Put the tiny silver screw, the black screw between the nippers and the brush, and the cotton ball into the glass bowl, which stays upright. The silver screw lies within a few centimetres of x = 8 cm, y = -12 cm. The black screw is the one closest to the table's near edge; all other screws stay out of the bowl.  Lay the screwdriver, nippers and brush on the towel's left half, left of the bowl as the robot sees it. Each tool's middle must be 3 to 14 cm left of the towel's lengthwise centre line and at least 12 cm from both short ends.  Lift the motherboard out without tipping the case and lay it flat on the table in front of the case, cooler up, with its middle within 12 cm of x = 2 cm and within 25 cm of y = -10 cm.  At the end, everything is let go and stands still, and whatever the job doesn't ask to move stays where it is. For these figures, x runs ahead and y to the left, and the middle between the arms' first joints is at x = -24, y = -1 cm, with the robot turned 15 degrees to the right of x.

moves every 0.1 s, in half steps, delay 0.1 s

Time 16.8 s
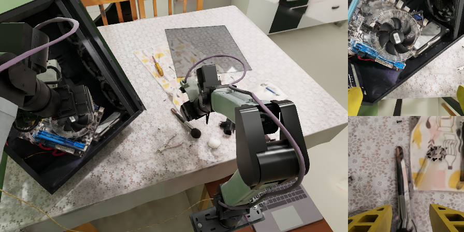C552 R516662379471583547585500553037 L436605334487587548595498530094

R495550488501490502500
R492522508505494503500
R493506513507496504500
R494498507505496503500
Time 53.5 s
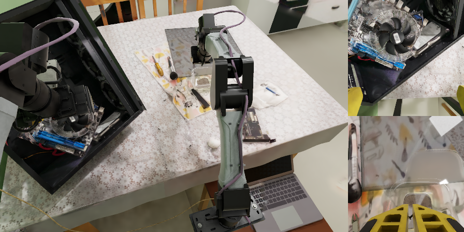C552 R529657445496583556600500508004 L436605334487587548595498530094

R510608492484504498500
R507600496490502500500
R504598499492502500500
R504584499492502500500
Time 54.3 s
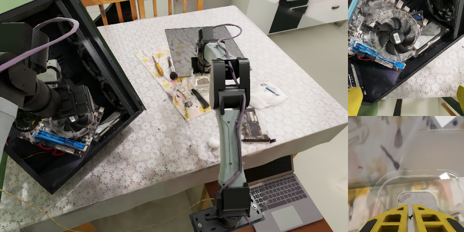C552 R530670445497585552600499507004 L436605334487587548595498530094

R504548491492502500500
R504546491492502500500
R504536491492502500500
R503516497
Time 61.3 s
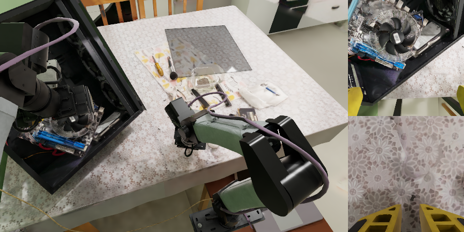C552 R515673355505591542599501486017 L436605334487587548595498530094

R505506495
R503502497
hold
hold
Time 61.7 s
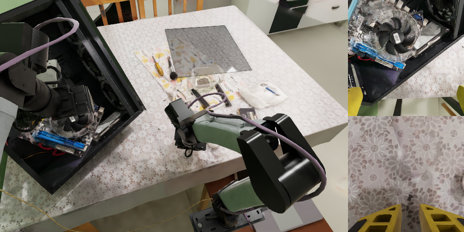C552 R516674355506591541599499486017 L436605334487587548595498530094

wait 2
R501512502
R501522504
R500526508
R497522514
R494514517505498503500
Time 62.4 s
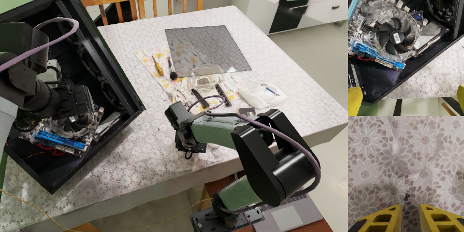C552 R516678354508592538599497486017 L436605334487587548595498530094

R493510519505498503500
R496510518505498503500
R496512518
R496514516
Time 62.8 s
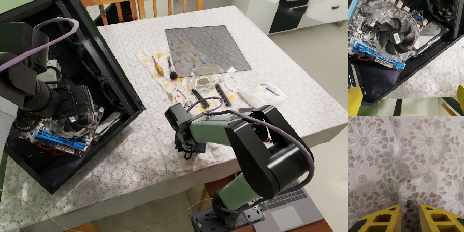C552 R516680355508592539599497487017 L436605334487587548595498530094

R497508514
R495502511
R498502508
R499502504
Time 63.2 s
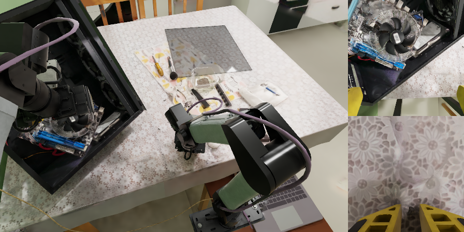C552 R516681356508591540599497487017 L436605334487587548595498530094

R499502504
R499502504
hold
hold
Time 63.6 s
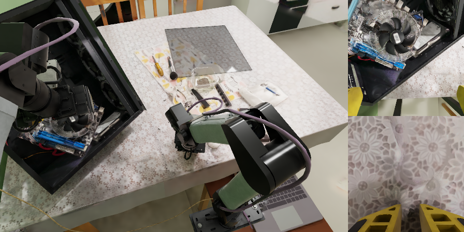C552 R516681356507591541599498487017 L436605334487587548595498530094

hold
hold
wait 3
R499502498498500501495
R499502498498500501495
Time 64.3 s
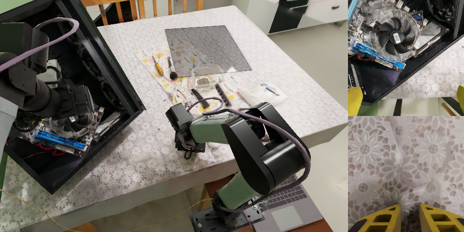C552 R516681357507591541599498487017 L436605334487587548595498530094

R499502498498500500495
R503502497498500500495
R503502497499502498495
R505502497499502498495
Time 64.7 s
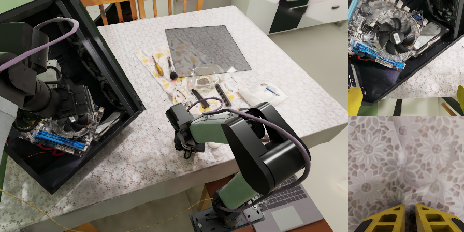C552 R515681357506591541599500487009 L436605334487587548595498530094

R503502497499502498495
R503502497499500498495
R503502497499500498495
R505502497499500498495
R503488497500500498509
R502476499
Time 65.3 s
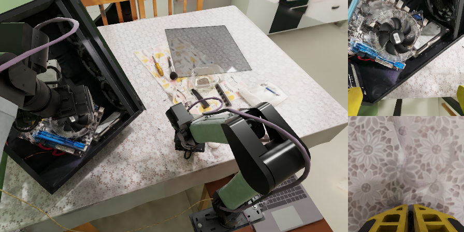C552 R515681357506591541599500487005 L436605334487587548595498530094

R503452495
R505430495
R500420502505502503500
R493420511511502505500
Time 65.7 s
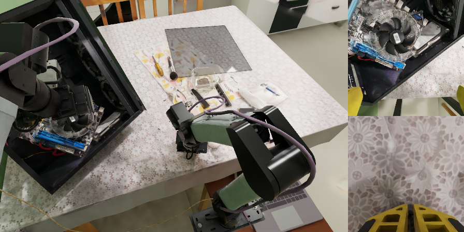C552 R517678354509593536599496487006 L436605334487587548595498530094

R493444511509502504500
R494462509507502504500
R493470513509502504500
R489468520513500507500
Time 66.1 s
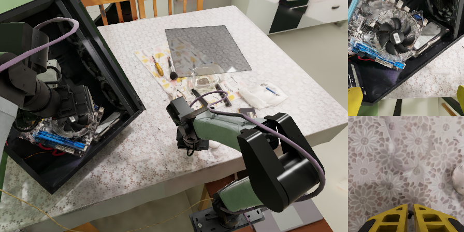C552 R518674352509593535599495487006 L436605334487587548595498530094

R486468523515500508500
R484468525515500508500
R486470523515500508500
R490478518511500505500
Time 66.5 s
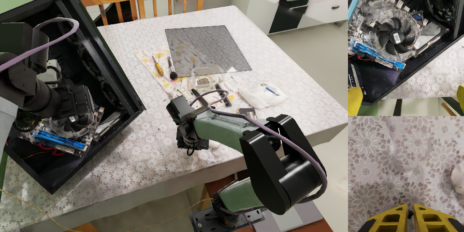C552 R517672353508593537599496487006 L436605334487587548595498530094

R495490511506500501500
R496496507
R499500506
hold
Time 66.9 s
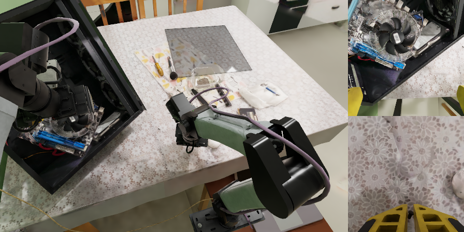C552 R516669355507591540599498487006 L436605334487587548595498530094

hold
R500504500
R500504498
hold
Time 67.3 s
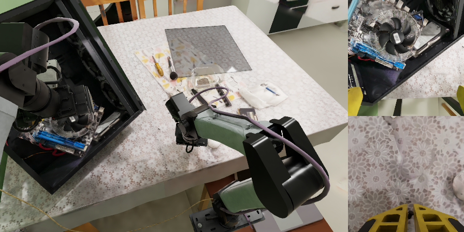C552 R516669355507591541599498487006 L436605334487587548595498530094

hold
hold
R503494513
R506488526502500500500
R512474554502496500500
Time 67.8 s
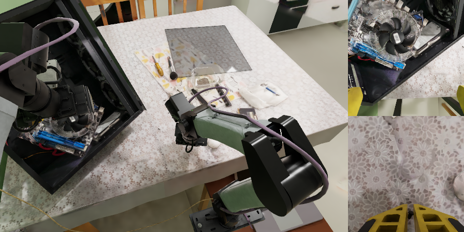C552 R516669356507591541599498487006 L436605334487587548595498530094

R517466574502494500500
R519458603502488500500
R517456617502484500500
R519458626500480500500
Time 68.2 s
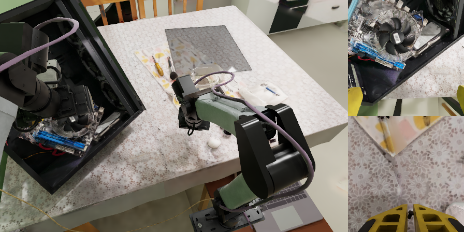C552 R519663371508590544599499484006 L436605334487587548595498530094

R519464628500478500500
R519476628498476501500
R519488626498476501500
R519502626498476501500
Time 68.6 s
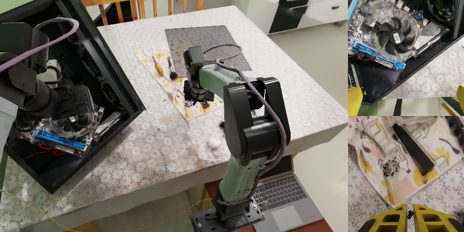C552 R524656395506588547599499489006 L436605334487587548595498530094

R519510628498476501500
R519516630498478501500
R519518630498478501500
R518520622498480501500
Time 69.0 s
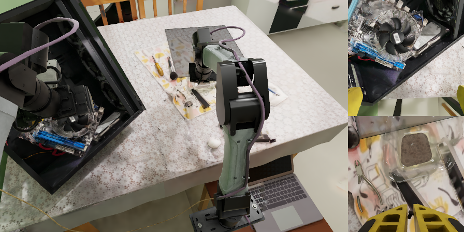C552 R528656419504587549600498495006 L436605334487587548595498530094

R517522611498480501500
R513532583495482503500
R510542562493484503500
R505560532491486502500
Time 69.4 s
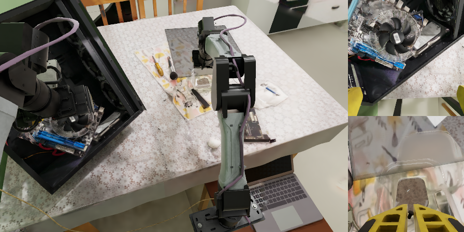C552 R532658440502585553600498500006 L436605334487587548595498530094

R502570517491488504500
R499576504491490504500
R499574506495492505500
R499570506499494504500
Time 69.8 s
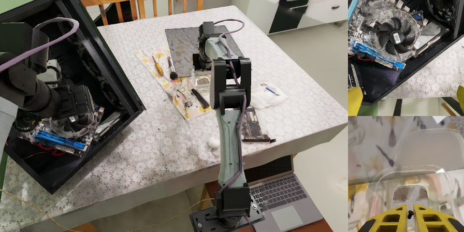C552 R532666443501587550600497503006 L436605334487587548595498530094

R499570504499494504500
R500558502499494504500
R500542502499494504500
R500528500499496504500
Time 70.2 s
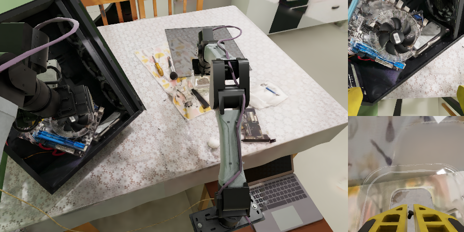C552 R532672444501587550600497504006 L436605334487587548595498530094

R500524498497496503500
R501526496497496505500
R501526496495496505500
R501524494495496503500
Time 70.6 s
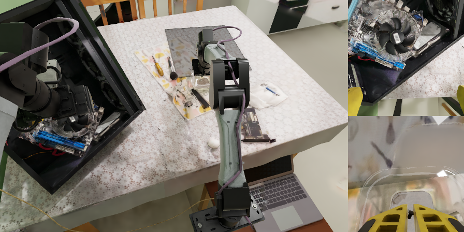C552 R532673444500586551600498504006 L436605334487587548595498530094

R499520494
R499512496
hold
hold
